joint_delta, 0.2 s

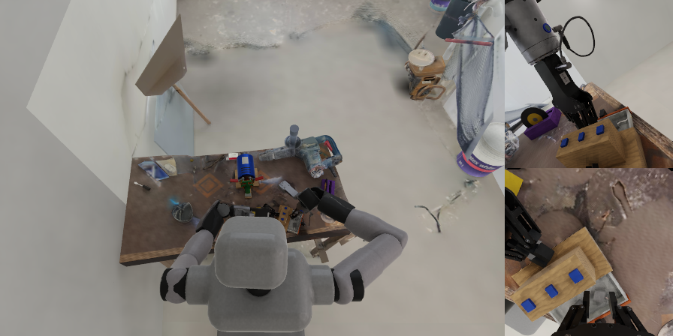R joints 50 51 -77 -102 98 65 -36, 375 -175 38, 11 8 -99, 59 -81 0, 24. L joints -22 11 37 -49 10 -50 -52, 381 -86 37, 0 -97 -23, -84 12 -53, 0. Camera -120 -3 1292, 52 3 -85, 1 -100 -3

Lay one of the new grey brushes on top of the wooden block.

R496502496503486496511501 L499499500499498501499500
